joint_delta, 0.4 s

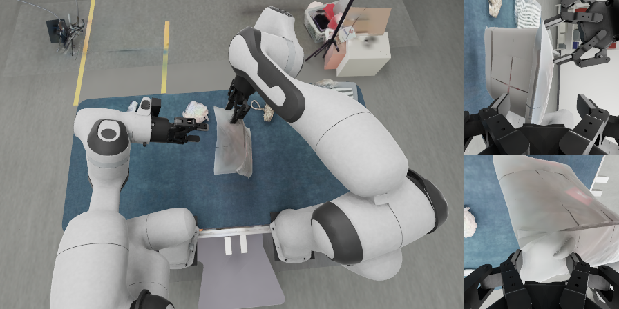R joints 10 -13 7 -122 30 93 49, 369 -4 375, -36 38 -85, -93 -19 31, 56. L joints 11 -49 3 -160 -61 91 -21, 289 94 400, 5 -91 -42, 2 -42 91, 85. Camera -3 10 1075, 31 -1 -95, -5 -100 0

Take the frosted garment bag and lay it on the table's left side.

R500504501500499502500460
